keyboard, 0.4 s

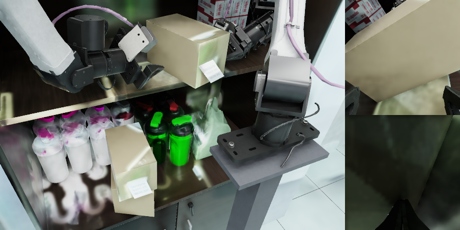R 143 355 732, -81 50 -31, 19 71 68, 0. L -48 312 649, 70 17 69, 54 49 -68, 85. Camera 830, 2 61 79, 100 -3 0

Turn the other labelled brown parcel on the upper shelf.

R> a4 s9 j1 L> x1
